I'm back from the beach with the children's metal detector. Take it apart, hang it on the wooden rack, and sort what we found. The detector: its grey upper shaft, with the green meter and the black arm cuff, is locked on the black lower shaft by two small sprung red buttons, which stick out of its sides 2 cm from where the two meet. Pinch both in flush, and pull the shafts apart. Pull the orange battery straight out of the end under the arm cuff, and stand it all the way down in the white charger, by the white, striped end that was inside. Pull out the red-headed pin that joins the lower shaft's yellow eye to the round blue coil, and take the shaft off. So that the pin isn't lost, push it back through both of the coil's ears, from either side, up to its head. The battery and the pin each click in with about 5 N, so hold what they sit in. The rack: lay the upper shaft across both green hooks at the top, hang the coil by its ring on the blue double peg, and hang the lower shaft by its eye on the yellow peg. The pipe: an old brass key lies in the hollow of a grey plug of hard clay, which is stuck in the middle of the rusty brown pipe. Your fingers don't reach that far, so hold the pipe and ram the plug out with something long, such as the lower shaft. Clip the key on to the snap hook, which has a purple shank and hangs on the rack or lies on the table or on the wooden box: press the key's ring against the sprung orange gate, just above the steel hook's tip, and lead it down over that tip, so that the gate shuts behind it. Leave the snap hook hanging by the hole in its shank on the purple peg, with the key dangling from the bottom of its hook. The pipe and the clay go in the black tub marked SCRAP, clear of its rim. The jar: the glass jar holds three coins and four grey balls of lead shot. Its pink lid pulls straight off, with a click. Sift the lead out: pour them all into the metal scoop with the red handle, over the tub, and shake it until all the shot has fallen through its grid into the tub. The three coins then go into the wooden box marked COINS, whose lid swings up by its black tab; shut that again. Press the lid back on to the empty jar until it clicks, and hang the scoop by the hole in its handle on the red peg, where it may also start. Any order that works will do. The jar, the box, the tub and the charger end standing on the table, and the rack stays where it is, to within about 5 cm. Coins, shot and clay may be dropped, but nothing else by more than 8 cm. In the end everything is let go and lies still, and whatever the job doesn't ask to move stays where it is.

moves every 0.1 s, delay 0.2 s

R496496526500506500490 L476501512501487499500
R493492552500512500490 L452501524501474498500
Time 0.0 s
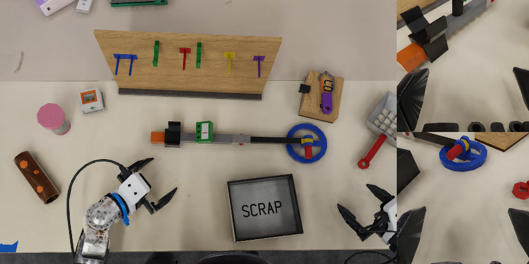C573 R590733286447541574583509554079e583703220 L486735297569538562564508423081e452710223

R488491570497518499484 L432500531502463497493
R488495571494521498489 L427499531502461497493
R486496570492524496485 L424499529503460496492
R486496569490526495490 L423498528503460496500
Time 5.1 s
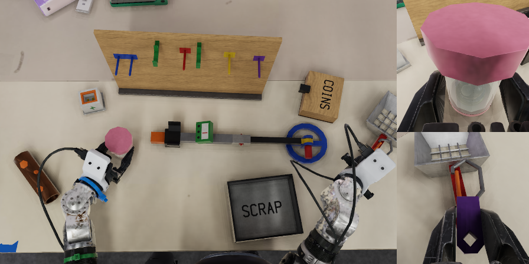C573 R604734298567557548557502418022e554719242 L469732311553529579582503443046e453712230

R503499494 L555505465499529498490
L547512468498525499490
L527514480499514499490
L512513490499506499490
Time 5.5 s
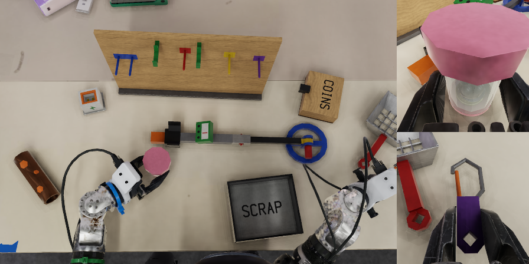C573 R607734292571558540548501412022e551719241 L490733299580529553554502416046e453712229

R498499501 L502510497
R498499501 L499509499
L499505499
L499503499
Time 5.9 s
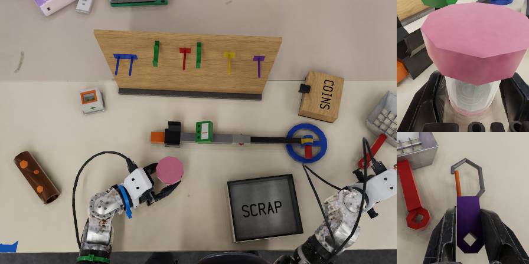C573 R607734292571558540549501413022e551719241 L492736298582529550551502414046e454712229

L499503498
L499503498
L499503498
L499503498
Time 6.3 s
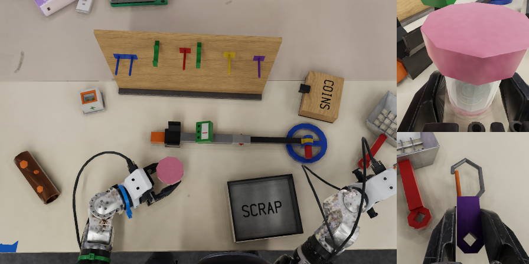C573 R607734292571558540549501413022e551719241 L492736298582528550551502414046e455712230

L499503498
L498503499
L498503499
L498503499
L499502499
L499502499
L499502499
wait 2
Re502500498 Le500500499
Re504500496 Le500500499
R500509502503499497490
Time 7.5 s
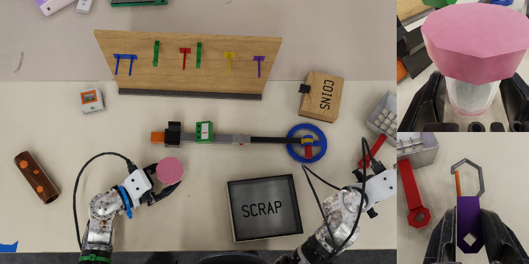C573 R607734291572558539548500412022e551720240 L492736298582527550552501415046e455713229

R500509502503499497490e500502487 Le500500500
R500517502504500496490
R501510502503501497490e500501490 Le500500500
R501511500
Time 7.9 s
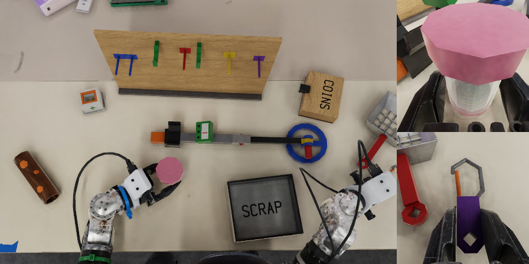C573 R607737292572555542549502413022e551720237 L492736298582527550552501415046e455713229

R501508501
R500510500
R501510499
R501507499
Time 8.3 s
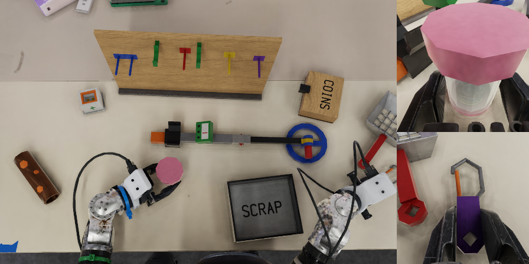C573 R607741292574553542549502413022e551720235 L492736298582527550552501415046e455713229

R501504498
R501502497499500500525
R501502497499500500525
R501502497499500500521
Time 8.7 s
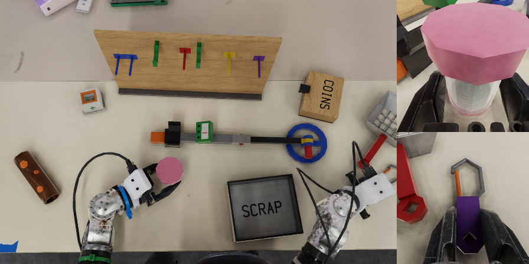C573 R607742293573553543549503413033e551720234 L492736298582527550552501415046e455712229

R501501498
R501501498
R501501498
hold
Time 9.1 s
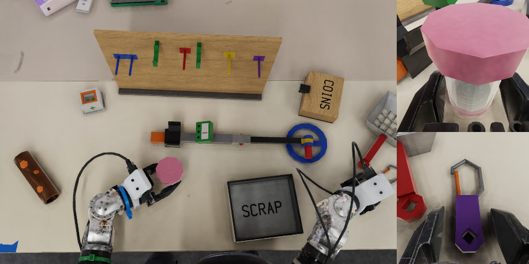C573 R607742292573553543549503413045e552720234 L492736298582527550552501415046e455712229

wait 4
Re503500499 Le500500500
Re505500497 Le500500500
Re507500496 Le500500500
R483489499500498500500
R483489498e498500491 Le500500500
R488490499e501500492 Le500500500
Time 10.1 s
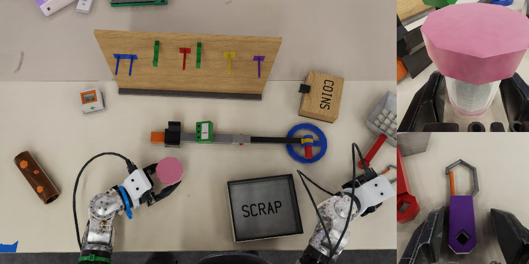C573 R605741291574553542549500413045e552720232 L492736298582527550552501415046e455712229

R483484498501497498500
R473477519496485490500
R465470541492473481500
R465471557489468474496
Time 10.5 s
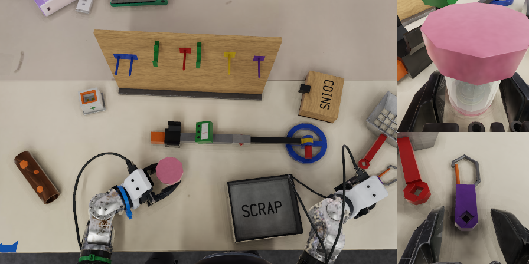C573 R599738291572552545554498416045e554720231 L492736298582527550552501415046e455712229

R462475559489469474500
R459479558488470473495
R458480556487471472500
R455487553484470469500
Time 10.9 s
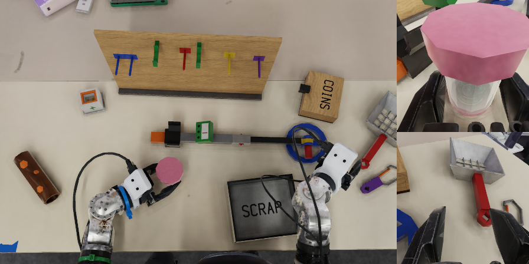C573 R586727313564537568577469444041e560718240 L492736298582527550552501415046e455712229

R454493551482470467500
R458504546478471465500
R462512542475473464500
R473520534473476462500
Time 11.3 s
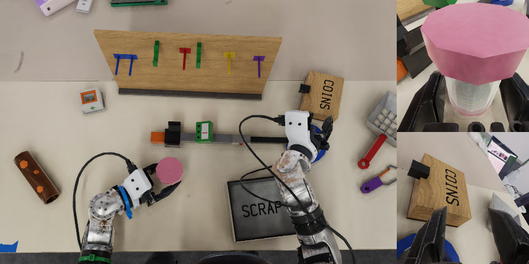C573 R567723334544531584570429489040e565709257 L492736298582527550552501415046e455712229

R482525529472478462500
R495518516481488474500
R503508507492496487500
R506499502499500496500
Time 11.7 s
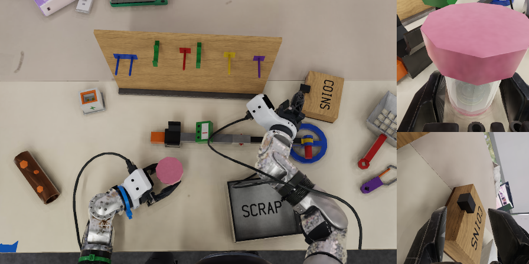C573 R559729342536540584539411525040e564701268 L492736298582527550552501415046e455712229

R504493504
R504492505
R504491505503502500500
R504492505503502500500
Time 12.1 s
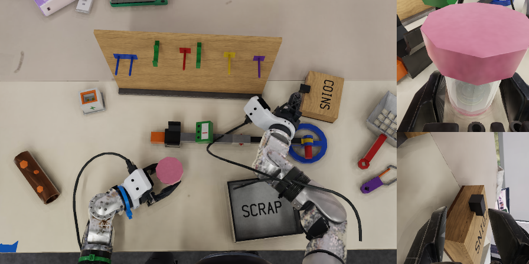C573 R560731342537541583536411528040e564700270 L492736298582527550552501415046e455712229

R503494503
R501496502
R500498501
hold
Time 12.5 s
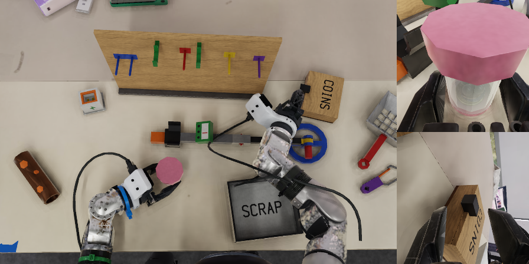C573 R561730342538539584536410525040e563699270 L492736298582527550552501415046e455712229

hold
hold
R507503506
R514507512499499500500
R517510517
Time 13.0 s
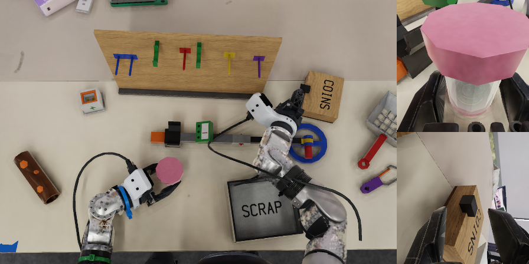C573 R561729343538539584537410525040e563699271 L492736298582527550552501415046e455712229

R516512519
R510511515
R507509510
R504506504
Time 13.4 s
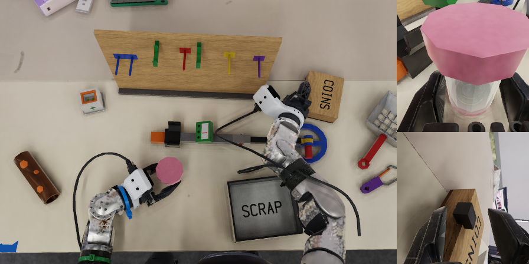C573 R566732350538539584537411525040e561697272 L492736298582527550552501415046e455712229

R502504501
R504487499507501510500
R508470498516503520500
R514459496521506529500
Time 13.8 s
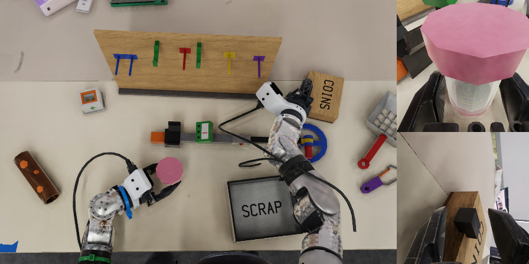C573 R568732351537538585538411524040e562697272 L492736298582527550552501415046e455712229

R517457495523507531500
R525460494522509532500
R531464493522510532500
R538472492521511532500
